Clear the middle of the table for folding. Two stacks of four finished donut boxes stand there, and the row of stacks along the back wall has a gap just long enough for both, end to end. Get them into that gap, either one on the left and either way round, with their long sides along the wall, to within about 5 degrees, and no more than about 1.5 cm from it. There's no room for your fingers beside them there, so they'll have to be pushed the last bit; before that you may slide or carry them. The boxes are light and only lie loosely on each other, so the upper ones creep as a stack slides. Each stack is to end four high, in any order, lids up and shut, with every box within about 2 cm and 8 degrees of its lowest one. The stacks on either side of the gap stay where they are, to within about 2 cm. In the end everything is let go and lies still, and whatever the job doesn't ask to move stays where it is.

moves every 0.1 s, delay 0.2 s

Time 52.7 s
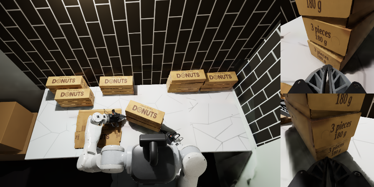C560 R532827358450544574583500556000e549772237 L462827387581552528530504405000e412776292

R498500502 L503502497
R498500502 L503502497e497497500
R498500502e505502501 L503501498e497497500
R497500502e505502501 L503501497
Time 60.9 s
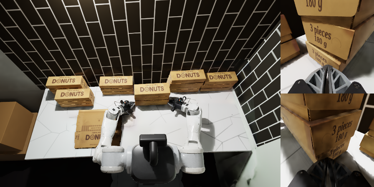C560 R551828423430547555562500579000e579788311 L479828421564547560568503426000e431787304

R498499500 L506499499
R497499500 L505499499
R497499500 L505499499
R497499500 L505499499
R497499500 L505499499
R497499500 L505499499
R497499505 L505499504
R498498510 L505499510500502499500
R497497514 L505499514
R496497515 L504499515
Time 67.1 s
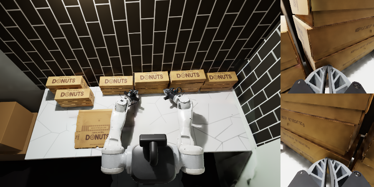C560 R543814444447543573581500559000e567787320 L486814443548543576584500446000e445787316

R502500504 L498501503
R502500504 L498501503
R502500504 L498501504
R502499504 L499500504
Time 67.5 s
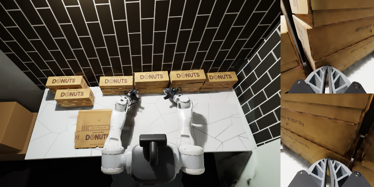C560 R543815445447543573581500559000e567787321 L486814444548543576584500446000e445787317

R502499503 L499500503
R502500502
R502500501
R502500501
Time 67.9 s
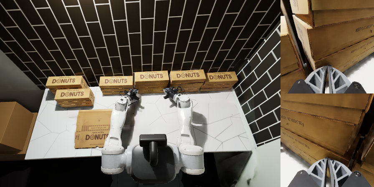C560 R543814446447543573581500559000e567786321 L486814445548543576584500446000e445787317

R502500501
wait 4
R501498495 L500498495
R501495489 L500495489
R500497489 L499498489
R501482481499500500540 L499482481499500500540
R502464471499500500540 L501464471499500500540
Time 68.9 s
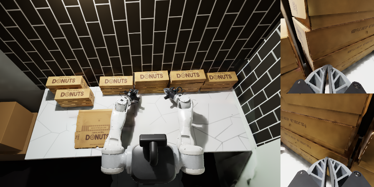C560 R544813445448543573581500558000e567787319 L486813443549543576584500446000e445787315

R503453466501500499540 L502452467501500500540
R503457464501499499540 L503455465501500500540
R502457465501499500536 L502455466501500500537
R503458467500500500522 L502456467501500500522
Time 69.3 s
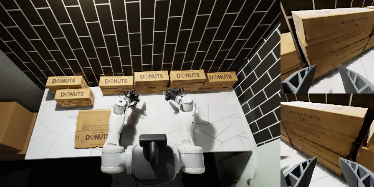C560 R544799434448544573581500558050e569790312 L486799432548544576584500446049e442789309

R501475480500500500507 L501473480501500500508
R500492493 L500492493
R499501498 L499502498
L499502499
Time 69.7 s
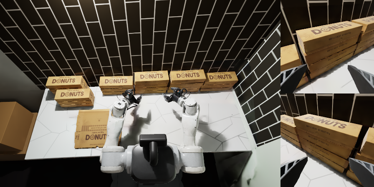C560 R545786424448544573581500558079e571791307 L487785422548543576584501446078e440790304

L499502499
L499502499
hold
hold
hold
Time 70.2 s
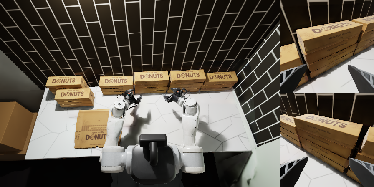C560 R545786424448544573581500558079e571791307 L486786422548543576584500446078e440790303

hold
hold
hold
hold
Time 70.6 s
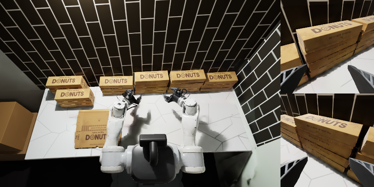C560 R544786424447544573581500558079e571791307 L486786422548543576584500446078e440790303

hold
hold
hold
hold
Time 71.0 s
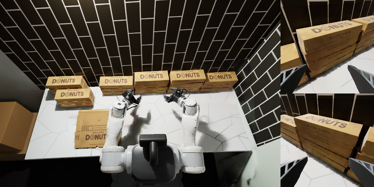C560 R544786424447544573581500558079e571791307 L486786422548543576584500446078e440790303

hold
hold
hold
hold
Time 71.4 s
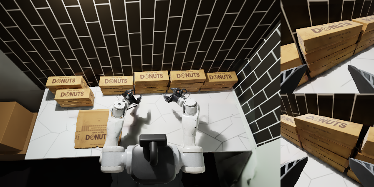C560 R544786424447544573581500558079e571791307 L486786422548543576584500446078e440790303

done
